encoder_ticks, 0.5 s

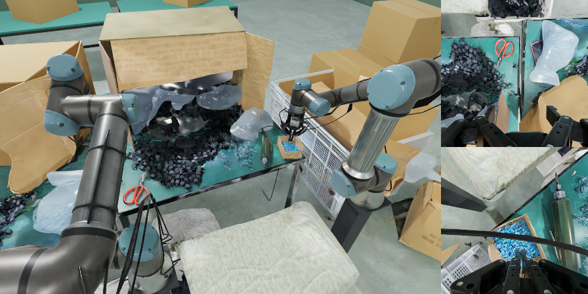R joints 93 -92 130 -129 -90 42, 387 -323 92, 0 0 -100, 63 77 0, 5. L joints 73 -126 113 -104 -81 -15, 378 538 425, 48 1 -88, 0 100 1, 87. Camera -512 412 1005, 70 -27 -66, -36 -93 0
3103,1005,3530,585,1026,2528,5,2874,618,3330,864,1122,1877,87

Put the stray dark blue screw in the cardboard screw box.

3107,1057,3554,510,1025,2531,0,2874,618,3330,864,1122,1877,87
